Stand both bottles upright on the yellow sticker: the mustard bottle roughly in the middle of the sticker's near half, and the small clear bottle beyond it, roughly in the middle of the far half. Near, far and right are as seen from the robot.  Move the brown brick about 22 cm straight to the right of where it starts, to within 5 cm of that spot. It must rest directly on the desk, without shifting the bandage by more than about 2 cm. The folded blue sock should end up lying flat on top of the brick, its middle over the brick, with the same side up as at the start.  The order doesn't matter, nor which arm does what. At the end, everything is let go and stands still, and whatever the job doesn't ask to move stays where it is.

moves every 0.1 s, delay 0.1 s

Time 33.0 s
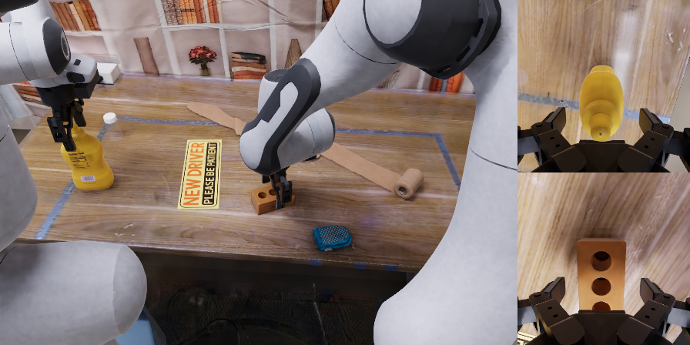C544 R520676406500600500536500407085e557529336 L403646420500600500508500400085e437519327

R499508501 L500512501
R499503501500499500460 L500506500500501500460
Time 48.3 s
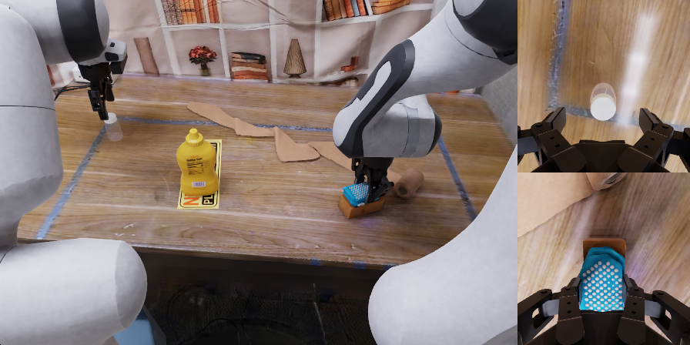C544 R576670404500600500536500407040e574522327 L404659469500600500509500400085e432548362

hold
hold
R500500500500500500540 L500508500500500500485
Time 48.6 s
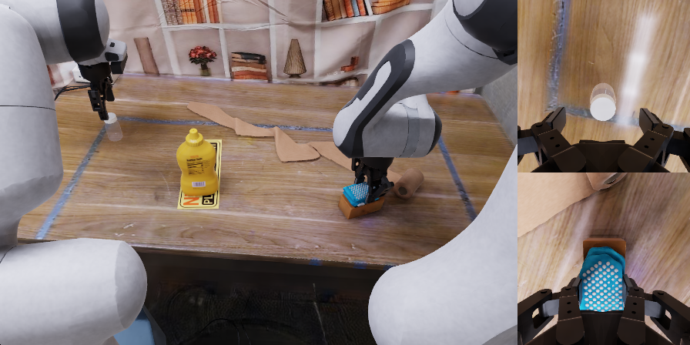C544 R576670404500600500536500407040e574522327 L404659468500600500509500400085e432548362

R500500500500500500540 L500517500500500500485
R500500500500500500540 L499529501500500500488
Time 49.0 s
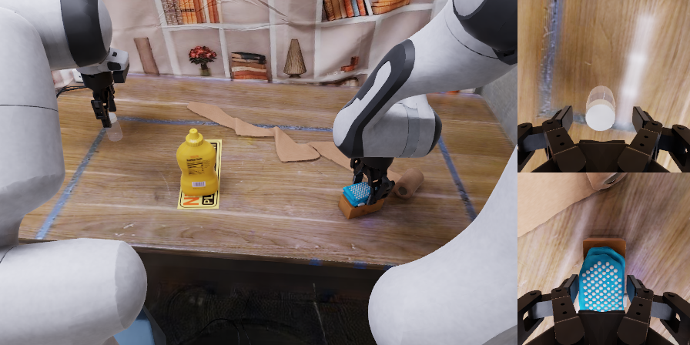C544 R576670404500600500536500407059e574522327 L404667468500600499509499400070e432552365

R500484500500500500521 L500522503
R499469499500500500513 L500514503
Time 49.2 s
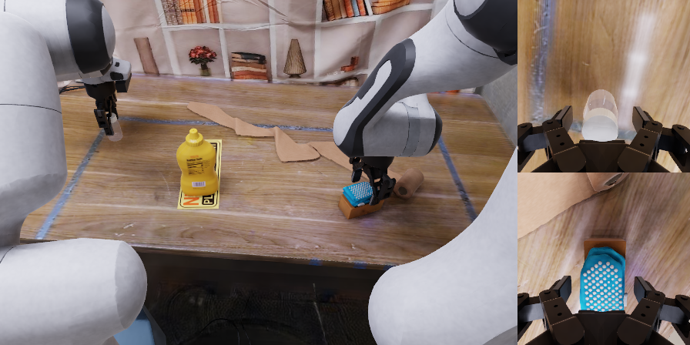C544 R576668404500600501536500407076e574521325 L404673468500600500509499400070e432555366

R498461498499500501505 L500510502
R498462498 L500505502501500500460
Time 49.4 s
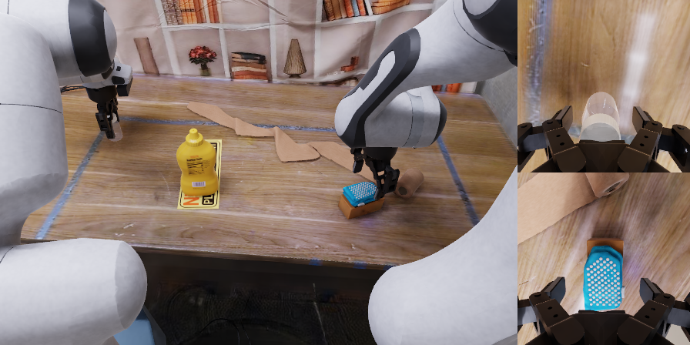C544 R576661404500600501536501407085e573519320 L404675468500600500509500400070e432556367

R500469498 L500502502501500500460
R500482500 L500501501500500500460
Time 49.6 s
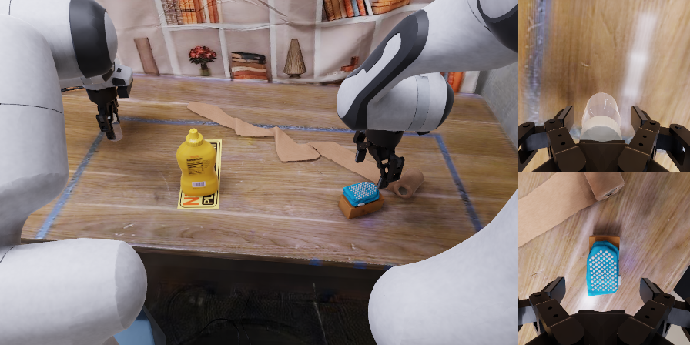C544 R576653404500600500536500407085e572516313 L404676468500600500509500400062e432557367

R499488500 L500501501500500499460
R499495500 L500501501500500500460
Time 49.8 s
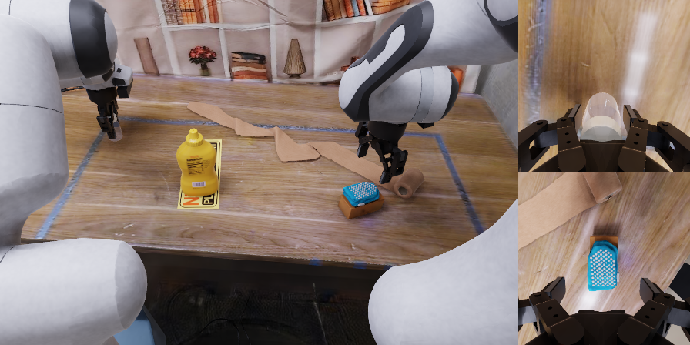C544 R576649404500600500536500407085e571515310 L404676468500600500509500400045e432557367

R499498500 L500501502500500500460
L500495501500500500463
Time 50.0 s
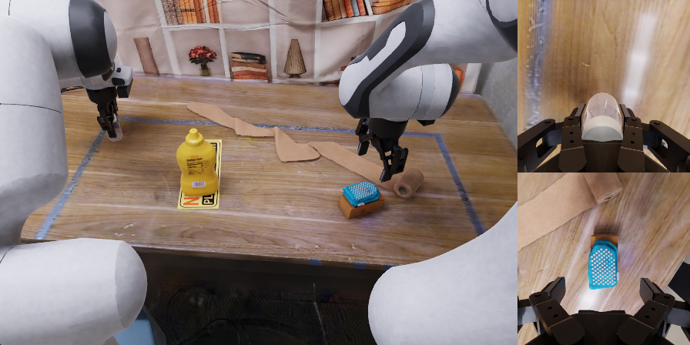C544 R576648404500600500536500407085e571515310 L404676468500600500509500400037e432557367

L500489501500500500463
L500480499500500500463
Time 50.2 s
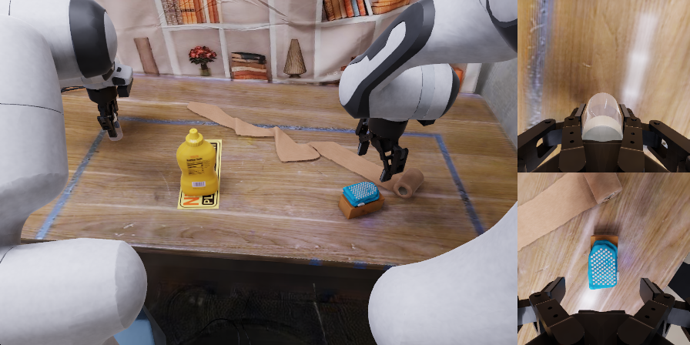C544 R576648404500600500536500407085e571515310 L404675469500600500509500400037e432556367

L500475498
L500480498
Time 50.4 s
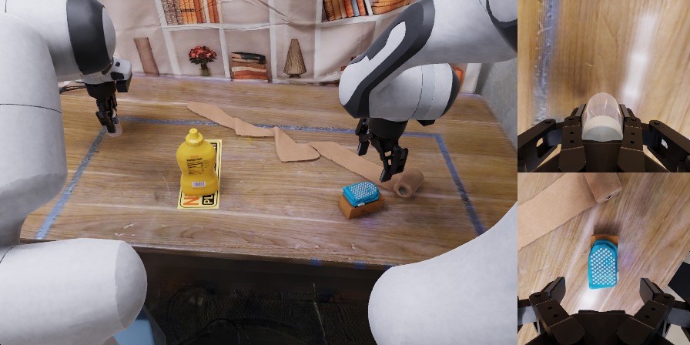C544 R576648404500600500536500407085e571515310 L404671469500600500509500400037e432554366

L499488498
L499497499
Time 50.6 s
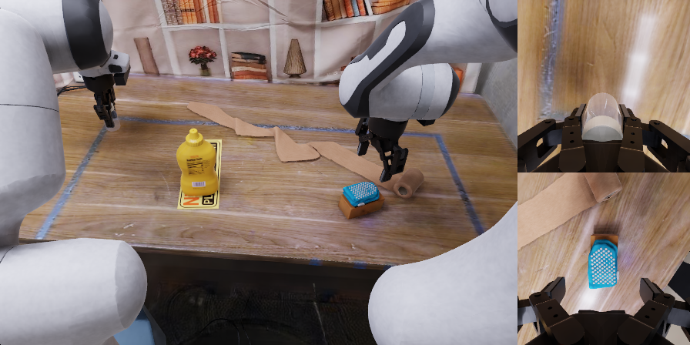C544 R576648404500600500536500407085e571515310 L404667469501600500509500400037e432552365

hold
hold
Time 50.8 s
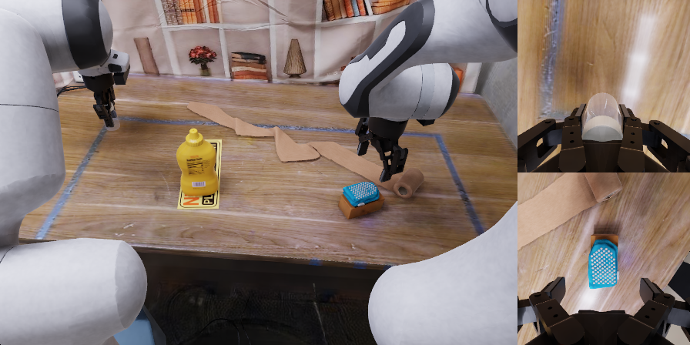C544 R576648404499600500536500407085e571515310 L404666469501600500509500400037e432552365

hold
L510499497
L521498494
L542497490
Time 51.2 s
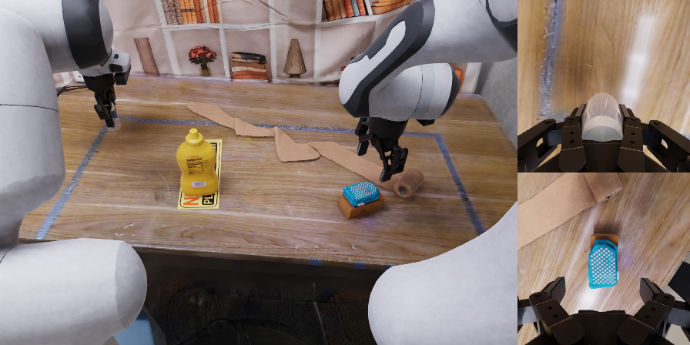C544 R576648404499600500536500407085e571515310 L406666468501600500509500400037e433551364

L553497488
L559498486
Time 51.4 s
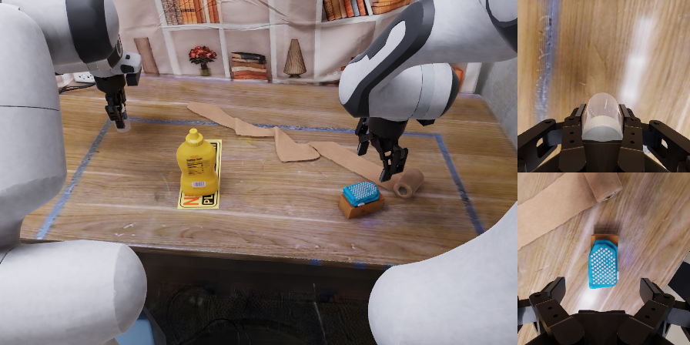C544 R576648404499600500536500407085e571515310 L416666466501600500509500400037e436548363

L559498485
L558497485
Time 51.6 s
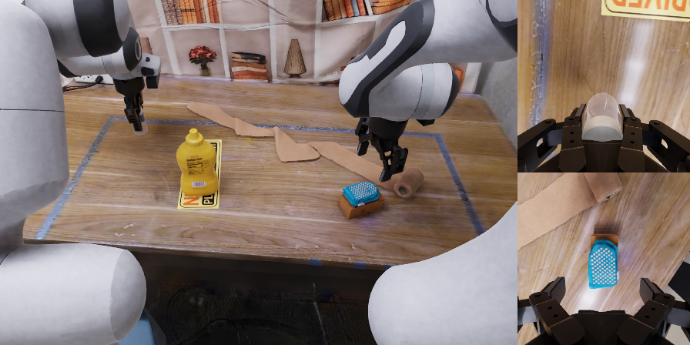C544 R576648404499600500536500407085e571515310 L429665462501600500509500400037e441544360

L559497485
L558498486
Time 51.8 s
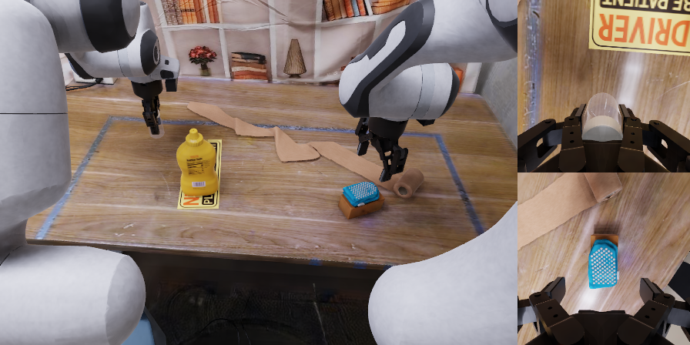C544 R576648404499600500536500407085e571515310 L442665459501600500509500400037e446541358

L557499486
L549504488
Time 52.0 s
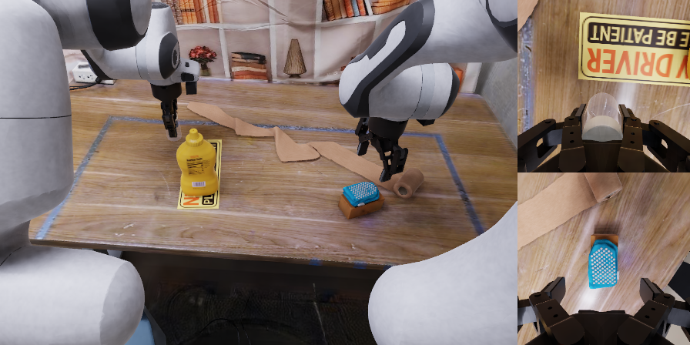C544 R576648404499600500536500407085e571515310 L454664455500600500509500400037e450538355

L543508490
L526517494
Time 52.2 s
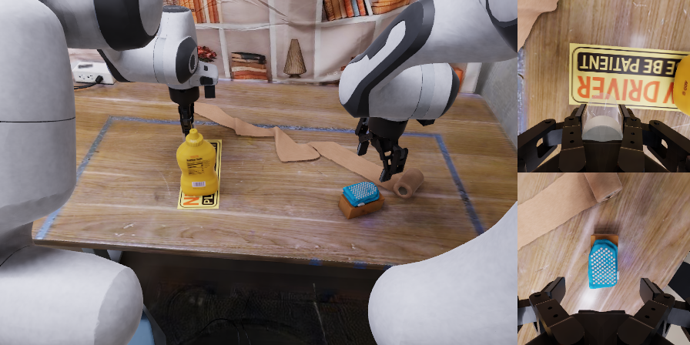C544 R576648404499600500536500407085e571515310 L465665452500600500509500400037e454537354

L516523497
L504521500
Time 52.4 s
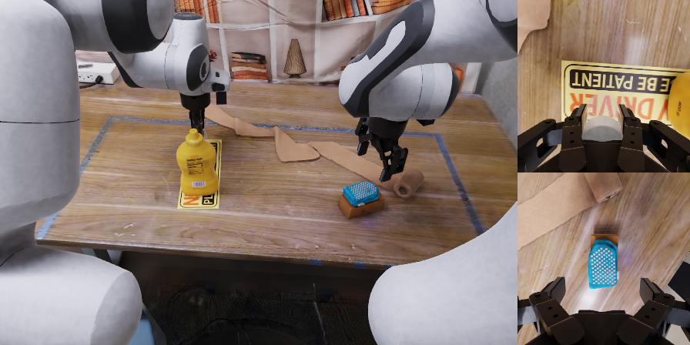C544 R576648404499600500536500407085e571515310 L470669450500600500509500400037e456539355

L501515501
L500504502
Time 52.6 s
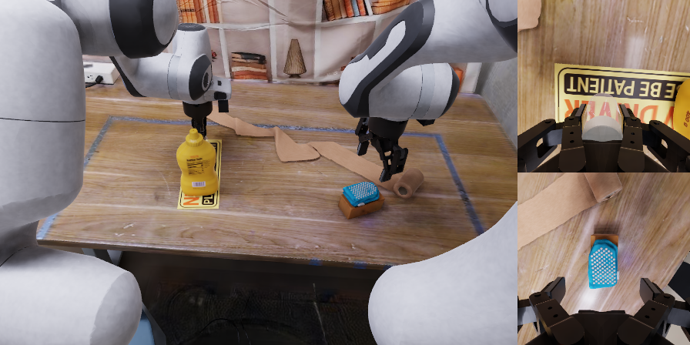C544 R576648404499600500536500407085e571515310 L471673450500600500509500400037e456541357

hold
hold
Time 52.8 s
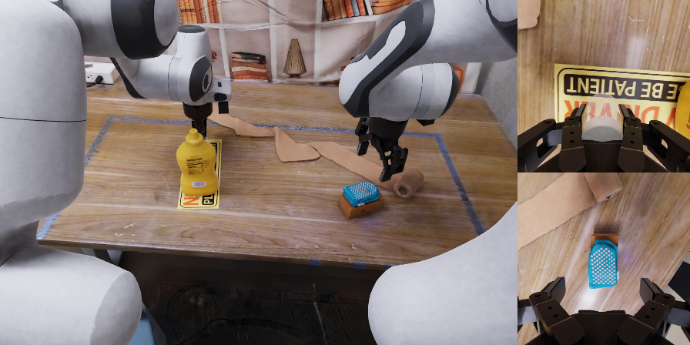C544 R576648404499600500536500407085e571515310 L471674450500600500509500400037e457541357

hold
hold
L500500501500500500540
